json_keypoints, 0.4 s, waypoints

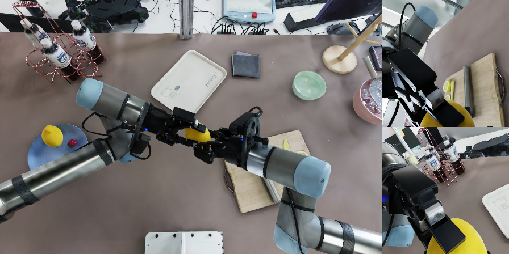R 395 -44 236, 44 73 -52, 60 -67 -43, 64. L 393 -43 238, -25 -89 -38, -18 43 -88, 88. Camera 212 -14 816, 35 -2 -94, -1 -100 1
{"right": {"points": [341.5, -131.1, 298.3, 369.6, -15.4, 253.9, 419.9, -71.9, 217.6]}, "left": {"points": [423.5, 63.8, 283.5, 383.5, -19.7, 190.1, 402.7, -66.1, 285.3]}}

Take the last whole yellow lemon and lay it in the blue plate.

{"right": {"points": [341.4, -131.2, 298.2, 381.6, -28.9, 245.1, 407.7, -58.4, 226.2]}, "left": {"points": [421.4, 57.8, 281.2, 381.7, -25.8, 187.7, 400.7, -72.1, 283.0]}}
